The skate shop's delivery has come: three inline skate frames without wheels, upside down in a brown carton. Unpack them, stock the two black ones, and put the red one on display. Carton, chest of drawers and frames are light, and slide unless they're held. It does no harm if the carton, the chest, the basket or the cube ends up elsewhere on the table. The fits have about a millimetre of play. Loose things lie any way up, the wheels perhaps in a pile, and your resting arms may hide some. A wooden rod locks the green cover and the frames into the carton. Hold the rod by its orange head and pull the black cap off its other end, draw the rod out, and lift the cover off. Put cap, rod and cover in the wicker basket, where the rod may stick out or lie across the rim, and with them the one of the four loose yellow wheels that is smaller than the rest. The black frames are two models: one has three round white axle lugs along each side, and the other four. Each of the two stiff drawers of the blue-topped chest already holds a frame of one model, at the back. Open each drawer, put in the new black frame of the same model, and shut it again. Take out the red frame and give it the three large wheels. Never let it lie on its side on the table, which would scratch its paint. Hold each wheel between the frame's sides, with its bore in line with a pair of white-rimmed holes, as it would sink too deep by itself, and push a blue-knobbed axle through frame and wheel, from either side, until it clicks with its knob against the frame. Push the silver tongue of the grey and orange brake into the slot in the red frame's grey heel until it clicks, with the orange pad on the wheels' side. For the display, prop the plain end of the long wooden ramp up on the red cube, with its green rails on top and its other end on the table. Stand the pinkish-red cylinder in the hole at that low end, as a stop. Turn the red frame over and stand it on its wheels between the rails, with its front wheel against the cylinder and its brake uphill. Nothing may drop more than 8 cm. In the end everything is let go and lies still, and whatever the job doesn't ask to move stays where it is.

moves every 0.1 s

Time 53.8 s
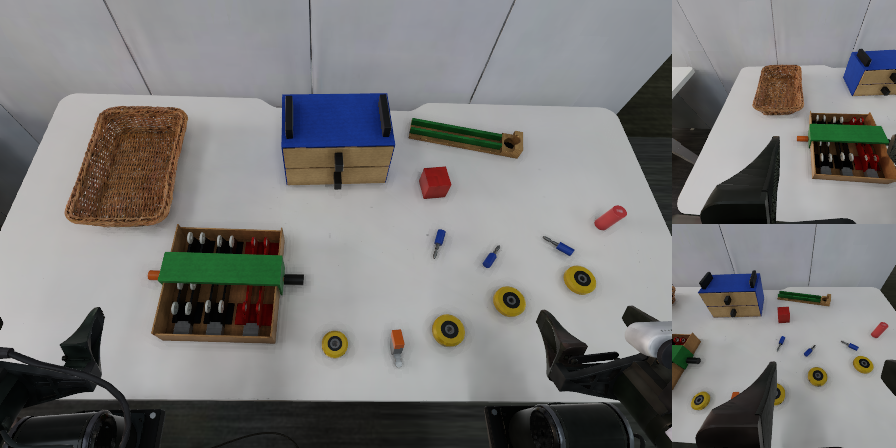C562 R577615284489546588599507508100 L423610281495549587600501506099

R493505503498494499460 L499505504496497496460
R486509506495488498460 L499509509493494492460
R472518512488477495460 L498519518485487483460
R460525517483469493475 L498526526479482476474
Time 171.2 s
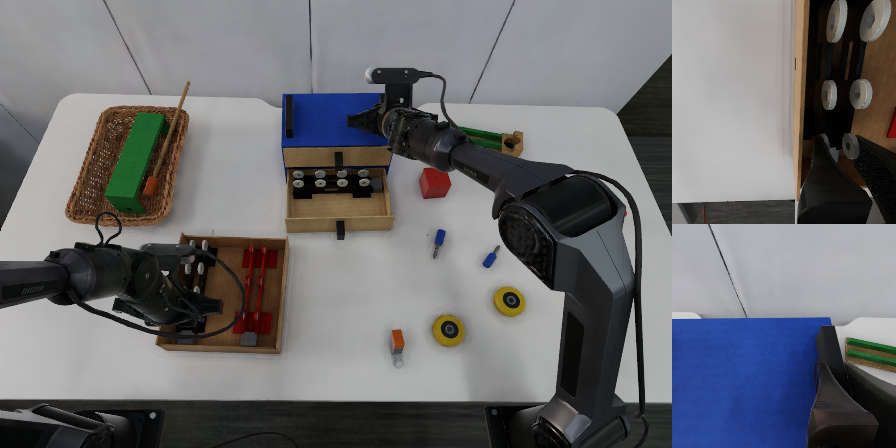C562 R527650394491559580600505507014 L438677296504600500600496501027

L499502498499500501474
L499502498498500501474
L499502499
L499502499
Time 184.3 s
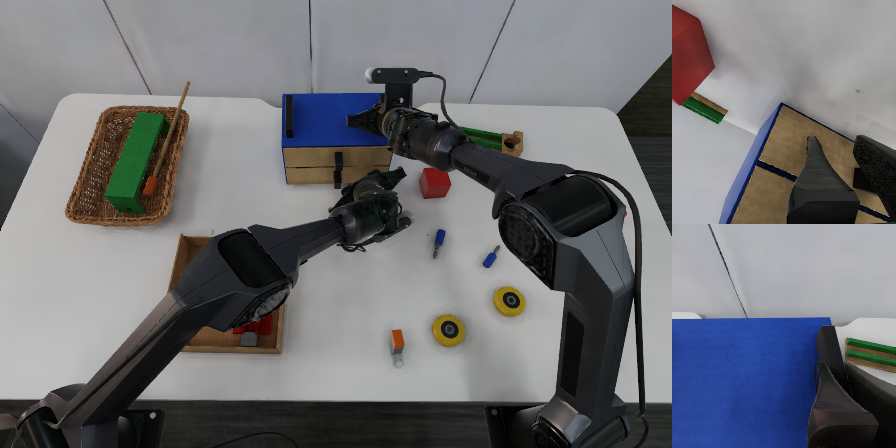C562 R527650395491559580600505507014 L521680370495571570417536458036

hold
R500500500500500500521
R499500500500500500521
R499500500500500500515
R500500500
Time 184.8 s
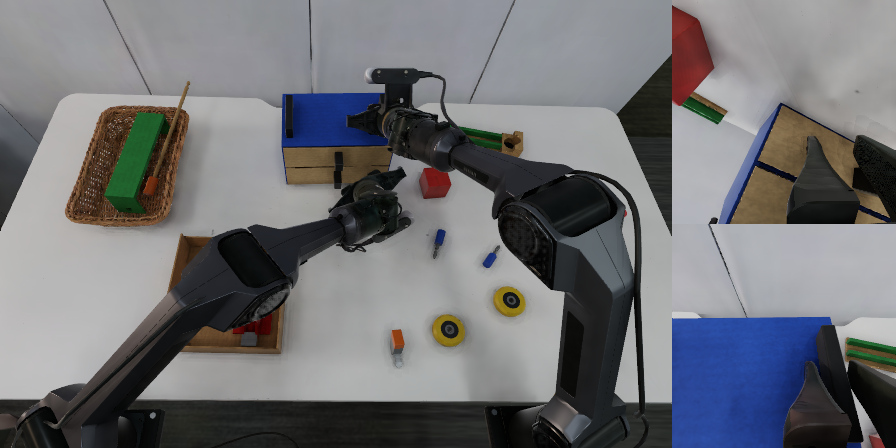C562 R527650395491559580600505507034 L521680370495571570417536457036

hold
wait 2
R500495495 L500500496
R500491490 L500500492
R501486483 L499499488500497499507
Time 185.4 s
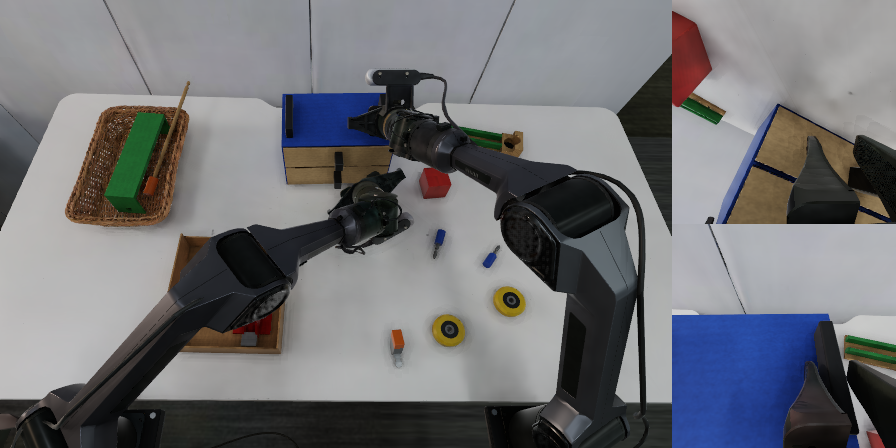C562 R528650393492560580600505507034 L520680368494571570417535457037

R499480479 L498499486500495498507
R497483484 L487495480498483491500
R496489491 L477492474497472486500
R497494496 L465488468495460481500
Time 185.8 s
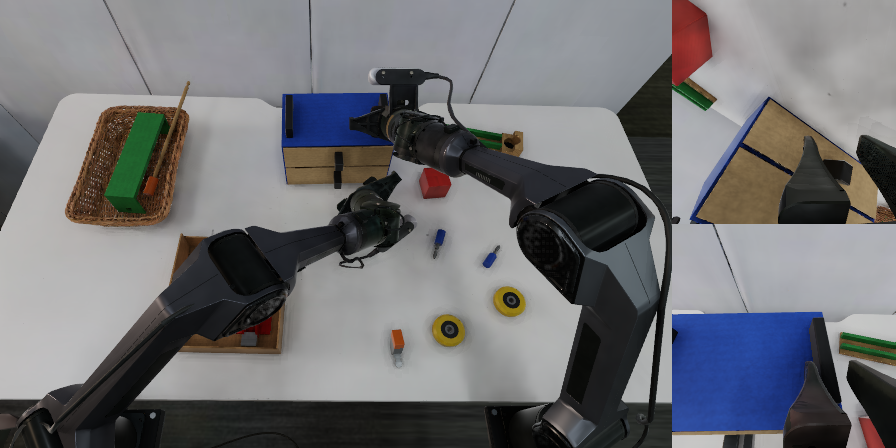C562 R528646389491559580600506506034 L517678362489573567431543442042

R497496497 L459488463494454478500
R497496498 L457488460493451476500
R497495498 L457488459492450476500
R498498489498495500518 L458489458492450476500
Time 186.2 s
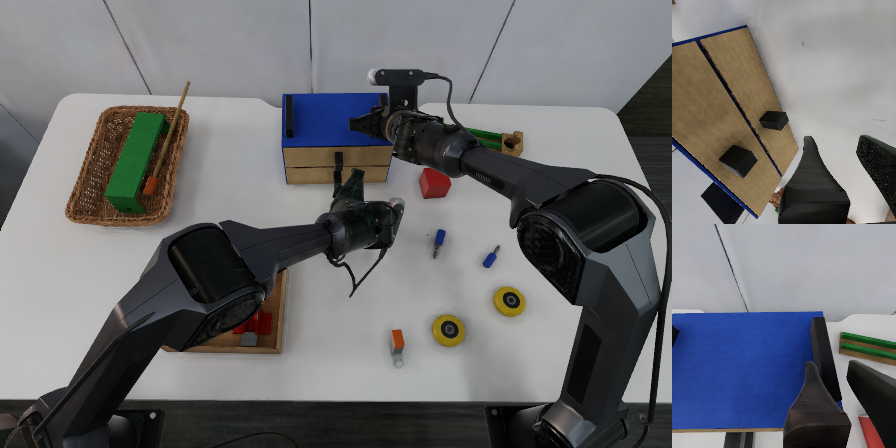C562 R528646388491559580600505507038 L505672350478581554482551416042

R499500480497491499518 L458489458492450476500
R499506466494483497509 L457489458492449476500
R499510457492477497500 L456489459492449476500
R499510458492477498500 L457490459492449477500
